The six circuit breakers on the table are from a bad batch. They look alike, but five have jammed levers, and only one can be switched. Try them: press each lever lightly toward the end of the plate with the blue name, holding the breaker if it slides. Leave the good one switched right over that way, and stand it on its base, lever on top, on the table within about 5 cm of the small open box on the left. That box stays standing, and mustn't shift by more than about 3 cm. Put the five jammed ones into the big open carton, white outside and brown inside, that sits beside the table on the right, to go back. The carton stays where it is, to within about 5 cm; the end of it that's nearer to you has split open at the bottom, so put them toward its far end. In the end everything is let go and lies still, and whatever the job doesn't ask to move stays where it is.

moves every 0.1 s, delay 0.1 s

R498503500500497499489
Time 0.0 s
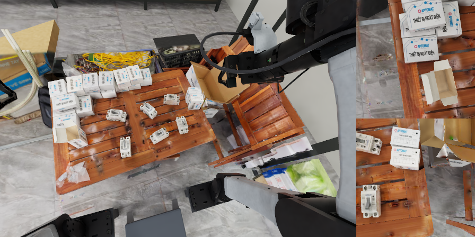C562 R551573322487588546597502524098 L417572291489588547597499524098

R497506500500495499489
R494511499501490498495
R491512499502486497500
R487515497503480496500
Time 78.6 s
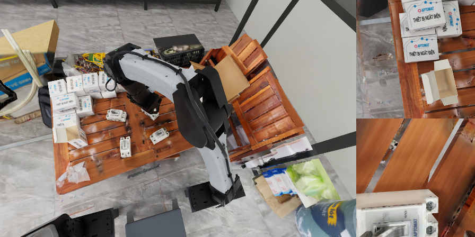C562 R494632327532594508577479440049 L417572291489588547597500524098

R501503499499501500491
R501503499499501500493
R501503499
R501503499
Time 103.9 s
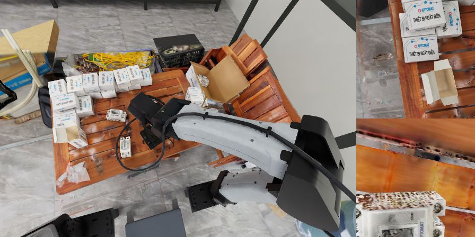C562 R505633303500595531580481557087 L417572291489588547597500524098

R510498503503502498500
R507497503503502498500
R504496504503502498500
R504496504503502498500
R505496505503502498500
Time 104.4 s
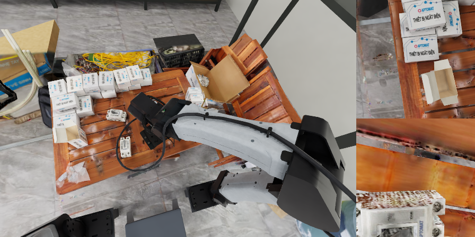C562 R505633303500595531581481556087 L417572291489588547597500524098

R505496505503502498500
R505496505503502497500
R505496505503502497500
R505497505503501498500
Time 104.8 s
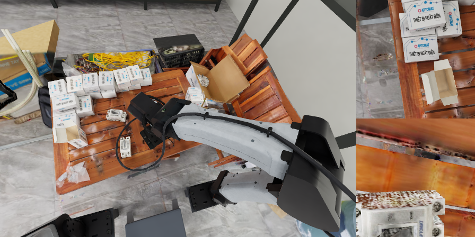C562 R504633303500595531581482556087 L417572291489588547597500524098

R505497504503501498500
R505497504503501497500
R506497504503501498500
R505497504503501498500
R506497504503501497500
R506497504503501497500
R505497504503501498500
R505497504503501498500
R506497504503501497500
R506497504503501498500
R505497504503501498500
R505497504503501498500
R506497504503501498500
R506497504503501497500
R506497504503501497500
R505497504503501498500
R505497504503501498500
R506497504503501497500
R506497504503501498500
R505497504503501498500
R506497504503501497488
R506497504503501497488
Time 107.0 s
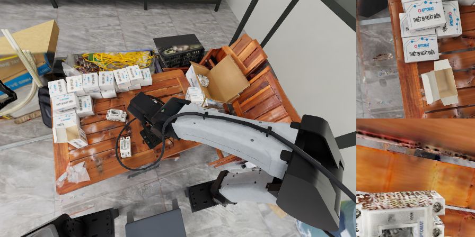C562 R504633303500595531581482556082 L417572291489588547597500524098

R506497504503501498483
R506497504503501498488
R506497504503501497483
R506497504503501497488
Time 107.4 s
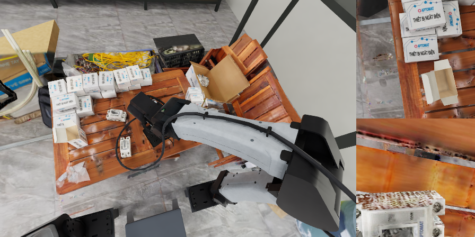C562 R504633303500595531581482556059 L417572291489588547597500524098

R506497504503501498488
R506497504503501498493
R506497504503501497490
R506497504503501498493
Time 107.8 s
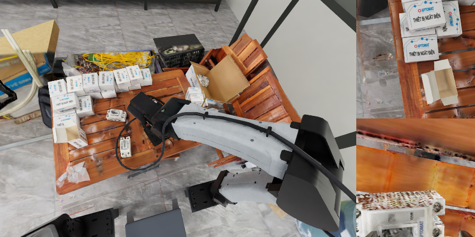C562 R504633303500595531581482556044 L417572291489588547597500524098

R506497504503501498491
R506497504503501497493
R506497504503501497490
R506497504503501498493
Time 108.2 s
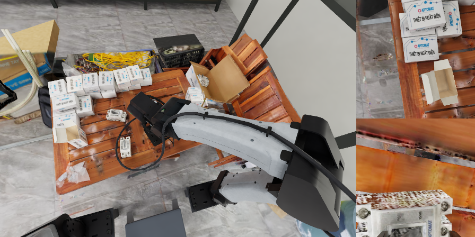C562 R504633303500595531581482556031 L417572291489588547597500524098

R506497504503501498500
R506497504503501498500
R506497504503501497500
R506497504503501497500
R506497504503501498500
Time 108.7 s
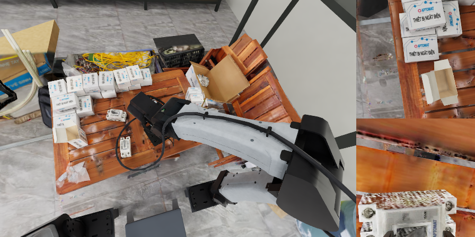C562 R505633304501595531581481556028 L417572291489588547597500524098

R505497504503501498500
R505497504503501498500
R505497504503501498500
R505497504503501498500
R505497503503501498500
R505498503
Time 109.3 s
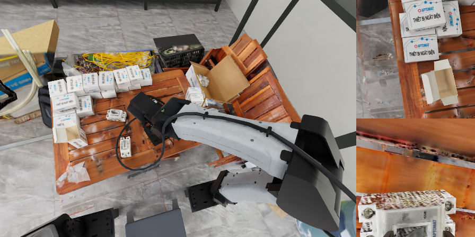C562 R505633304502595533581480555028 L417572291489588547597500524098

R504498502
R503498501
R503499501
R503499500
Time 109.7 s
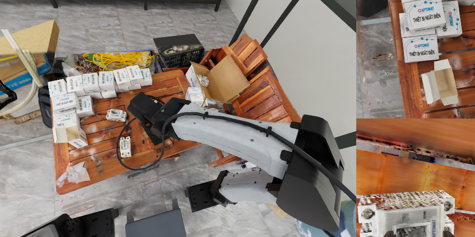C562 R505633305502594533581479555028 L417572291489588547597500524098

R503499500
R503499500
R503499500
R503499500
R502499500
R502499500
R502499500
R502499499
R502499499
R502499499
R502499499500521508533
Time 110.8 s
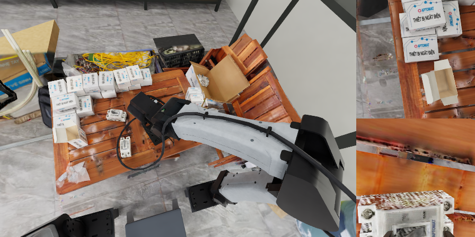C562 R505632305503594534581478555028 L417572291489588547597500524098

R502499499501542515533
R501500500501559522516
R501500500501567525500
R500500500502571526500
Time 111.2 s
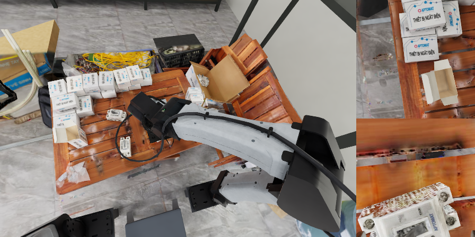C562 R506632305503594534599492513061 L417572291489588547597500524098

R500500499502573527500
R500500500502574528500
R500500500502574528500
R500506500500556514500
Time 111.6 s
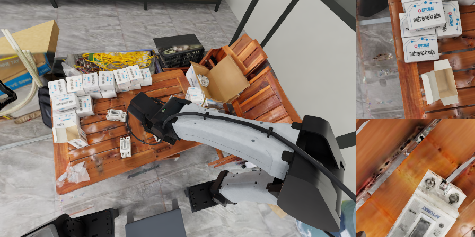C562 R506632305503594534582517445061 L417572291489588547597500524098

R501511501498537501500
R498511502497520496500
R496511503498512494500
R496509503498508493500
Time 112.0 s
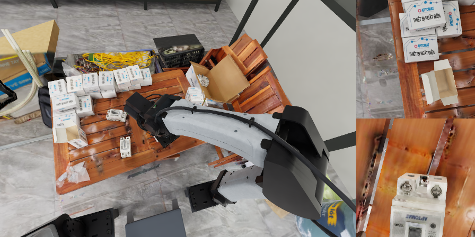C562 R507635304514595528561515422061 L417572291489588547597500524098

R496510503498506492500
R497511503497504492500
R497511502497503492500
R497511502497503492500
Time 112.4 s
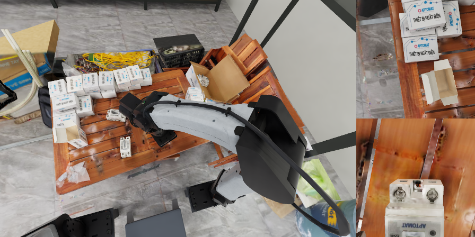C562 R507638305523594524557506418061 L417572291489588547597500524098

R497509502498502493500
R497506502499501495500
R497504502
R497503501
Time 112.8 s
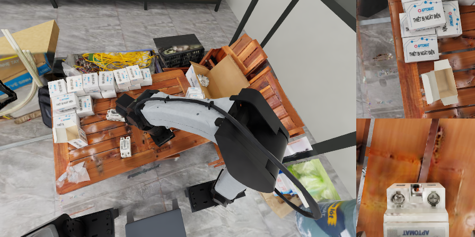C562 R507639305529593521556502417061 L417572291489588547597500524098

R497504500
R497504500
R498504500
R498504501
R498504501
R498504501
R498504501
R498504501
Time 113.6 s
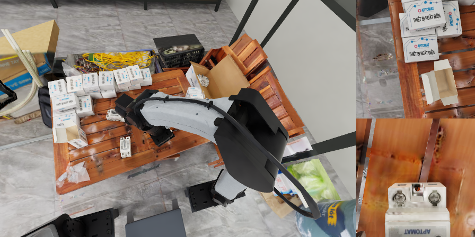C562 R506639305529593522555502417061 L417572291489588547597500524098

R498503500
R498501500
hold
hold
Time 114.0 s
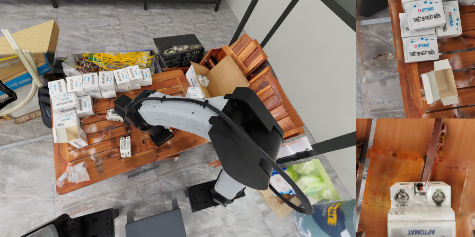C562 R506640306530593521556501417061 L417572291489588547597500524098

hold
hold
R500501499500500500460
R500501499500500500460
R500500500500500500460
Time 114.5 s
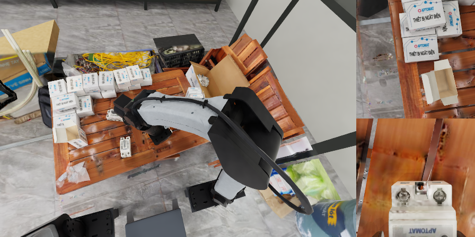C562 R506640306530593521556501417030 L417572291489588547597500524098

R500501500500500500470
R500500500500500500470
R500500500500500500470
R501493500
R501485501
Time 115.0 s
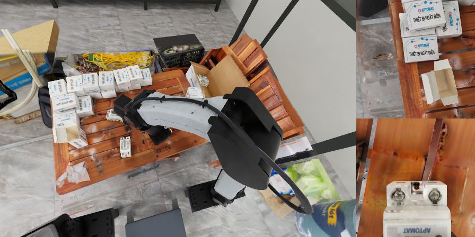C562 R506640305531593521556500417030 L417572291489588547597500524098

R505473508500495501490
R507463515501490502490
R514450523502483502490
R519440531503478502490
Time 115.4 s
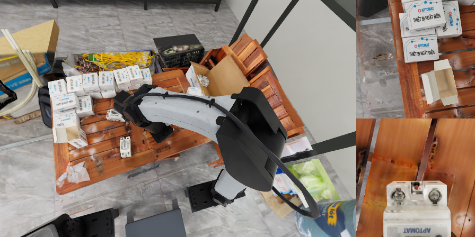C562 R509632307531593521561497421030 L417572291489588547597500524098

R526440539503474500490
R531445543502471499490
R533460542501472497490
R532472538500473496490
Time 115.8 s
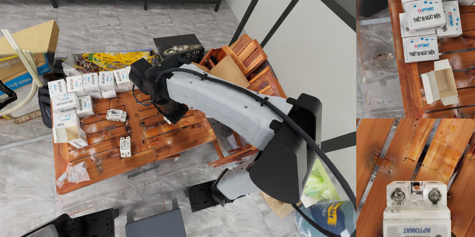C562 R517616320525593529576500435030 L417572291489588547597500524098

R530480535500475496490
R520485525501480498490
R519487525501481499490
R520490528502481500490
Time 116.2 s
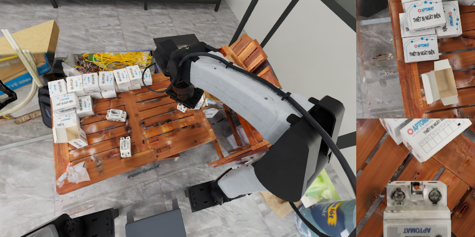C562 R526614329524592531587495451030 L417572291489588547597500524098

R526492533502480500490
R520493522501483500490
R520496520499482499490
R520498524499481500490
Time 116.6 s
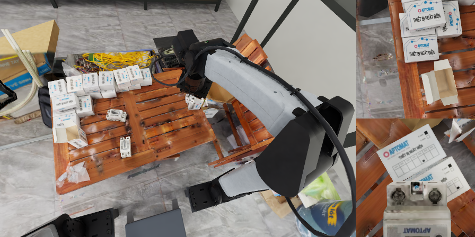C562 R533613339520591536593494463030 L417572291489588547597500524098

R526499531500480500490
R518500523499483500490
R516501524499482499490
R516500529500481500490
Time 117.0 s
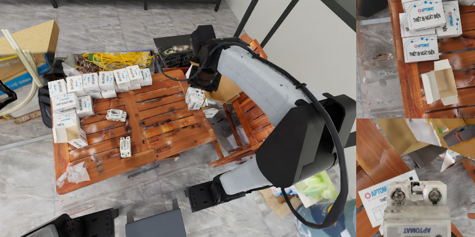C562 R541614346516591537597492476030 L417572291489588547597500524098

R523499536501480500490
R517499526500483500490
R516499526500482500490
R516499531501481501490
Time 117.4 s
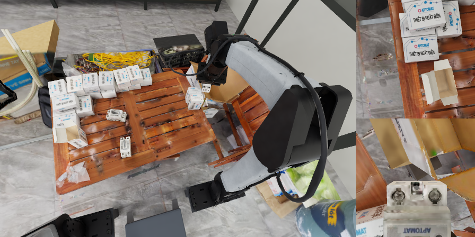C562 R548616355513592538599490489030 L417572291489588547597500524098

R523499537502480501490
R517499527502483501490
R515502526502482501490
R515504530502481501490
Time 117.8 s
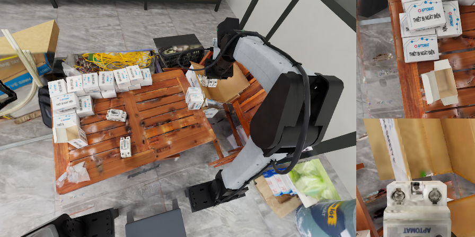C562 R555617363509592539599489503030 L417572291489588547597500524098

R521507536502480501490
R516505526502484501490
R513509524503486502490
R512512527504487502490
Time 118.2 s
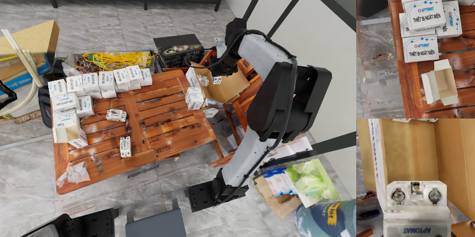C562 R562622372505592538598488516030 L417572291489588547597500524098

R516518531503488502490
R513515521502491502490
R511518518502493502490
R508520520504495503490
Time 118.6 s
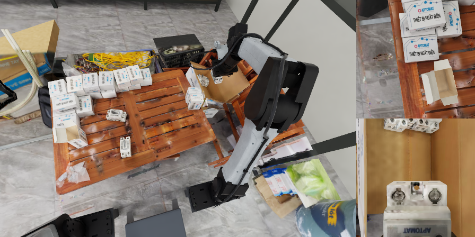C562 R567630378503592538596487523030 L417572291489588547597500524098

R510528523504496503490
R509522514502497503490
R508524512501497503490
R507524515503497503490
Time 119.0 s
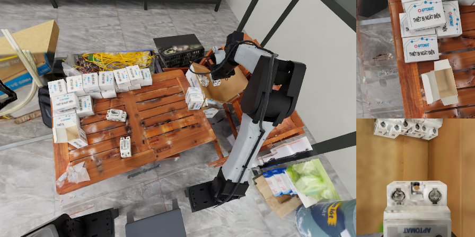C562 R569640383503592539596487524030 L417572291489588547597500524098

R507532517503497503490
R506526510502498503490
R506526510502498503490
R505527513503498503490
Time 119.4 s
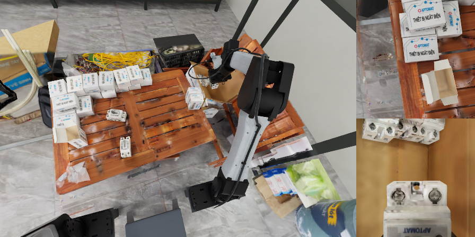C562 R570650387503592540596486524030 L417572291489588547597500524098

R506536513502498504490
R505529508500498504490
R503526510501498503490
R502519516504498503490
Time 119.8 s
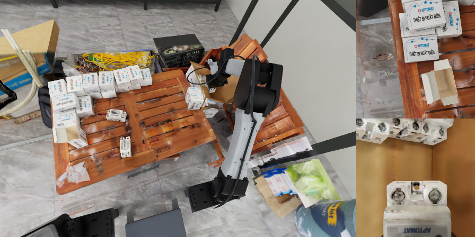C562 R571662388502593538596488524030 L417572291489588547597500524098

R502519518504498503490
R501520512502498503490
R500515510502498503490
R500510510503498503490
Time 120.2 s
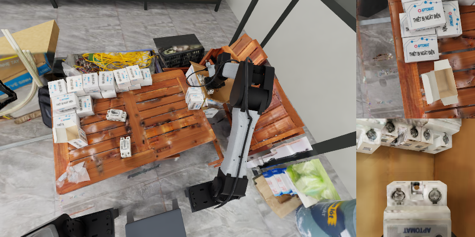C562 R571670391502592538596487524030 L417572291489588547597500524098

R499506511504498503490
R499505511504498503490
R499506509503498503490
R498506508503498503490
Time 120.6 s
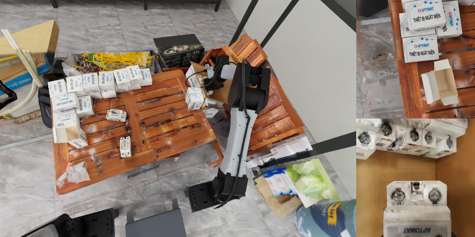C562 R572673393503592539596487524030 L417572291489588547597500524098

R498505508503498503490
R498505509503498503490
R498504508502498503490
R498503505502498503490
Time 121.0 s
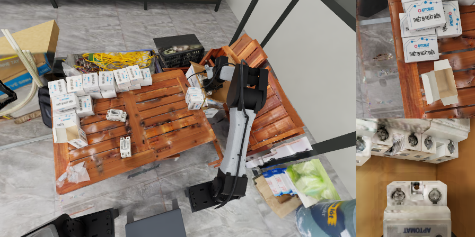C562 R572675395503592540596487524030 L417572291489588547597500524098

R499502503502498503490
R499502502501498503490
R498502502501498503490
R498502502501498503490
R498502502501498503490
R499502502501498503490
R499502502501498503490
R498502502501498503490
R497502501501498503490
R497502502501498503490
R497502501501498503490
R497502501501498503490
R497502501501498503490
R497502501501498503490
R497502501501498503490
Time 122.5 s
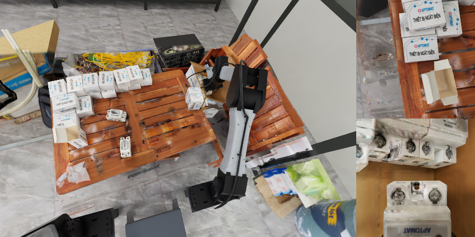C562 R572675395502591541596487524030 L417572291489588547597500524098

R497502500500498503490
R498502499
R499502499
R499502499
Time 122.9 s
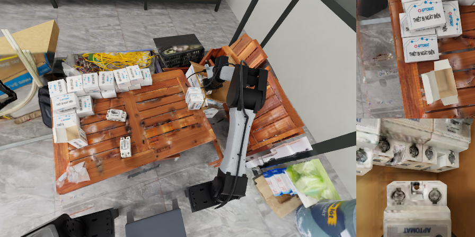C562 R571675396501591542596488525030 L417572291489588547597500524098

R499502499
R499502499
R499502499
R499502499
R499502499
R499502499500500500516
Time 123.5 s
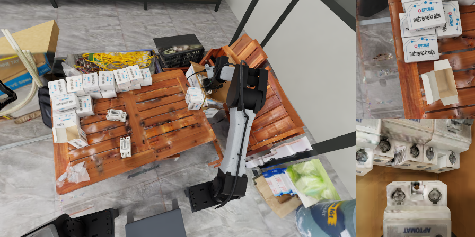C562 R571675396500591542596489526030 L417572291489588547597500524098

R499502499500500500516
R499502499500500500514
hold
hold
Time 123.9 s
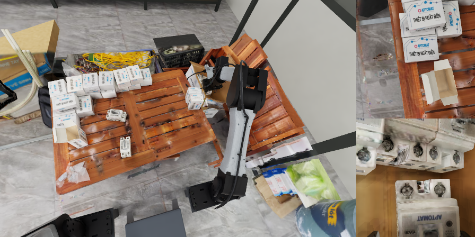C562 R571675396499591541596489526045 L417572291489588547597500524098

hold
R501492497
R502485494
R503471490
R504455486
R503431486
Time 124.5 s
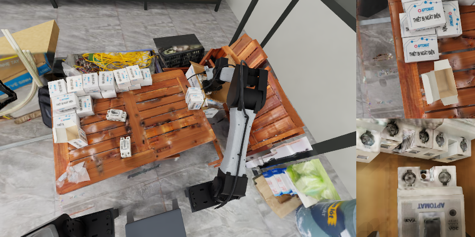C562 R570675391498593537596491526045 L417572291489588547597500524098

R503414488504502498500
R505429495506502498500
R502430494506503497500
R498434485502504497500
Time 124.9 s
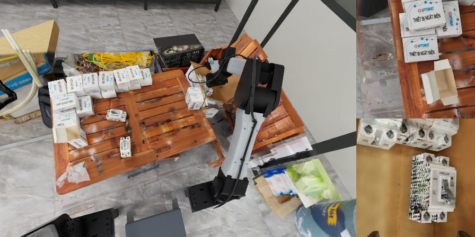C562 R570655389498592540596490526045 L417572291489588547597500524098

R494427478501506497500
R493415482505507496500
R483415480506507495500
R476421476505507495500
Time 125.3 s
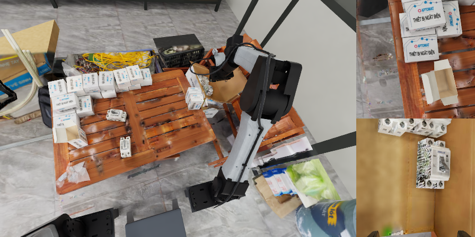C562 R567636382499593537597491524045 L417572291489588547597500524098

R472440474504507495500
R472455474503508496500
R474465472502508496500
R484475478502508496500
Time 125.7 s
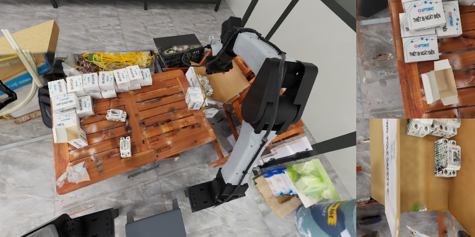C562 R555623375502593538597489522045 L417572291489588547597500524098

R483479479503508496540
R479481476503508496540
R472482473503507496521
R479481479503507497500
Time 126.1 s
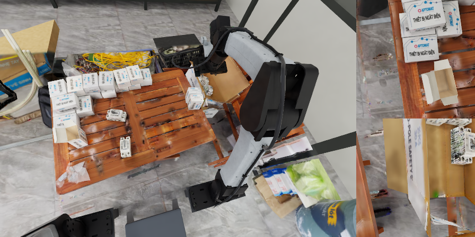C562 R545621369504593537597488520086 L417572291489588547597500524098

R481482479503507497500
R480484477503508496500
R474485473503508496500
R480484479504507497500
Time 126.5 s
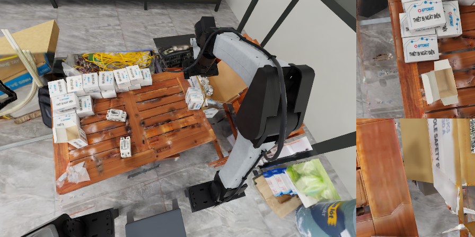C562 R535621363506593535598487518087 L417572291489588547597500524098

R482484479505508497500
R481485477505509496500
R475485473504508496500
R482485480504507497500
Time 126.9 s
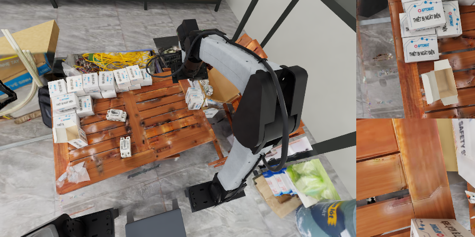C562 R524621356508594534598486516087 L417572291489588547597500524098

R484484481505508497500
R482484480506509497500
R475483477506508497500
R481483483506507498500
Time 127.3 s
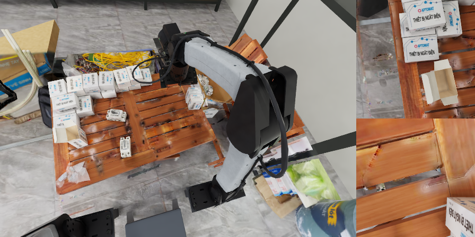C562 R514621349510594533598485514087 L417572291489588547597500524098

R482482486506508498500
R479482486507509498500
R471482485507508498500
R478487490507507498500
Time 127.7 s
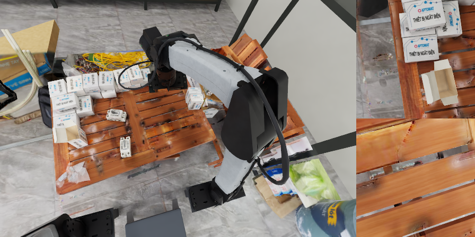C562 R505619342512594532598484511087 L417572291489588547597500524098

R479490491506508498500
R478491488506508497500
R470490485506507498500
R477490490506506499500
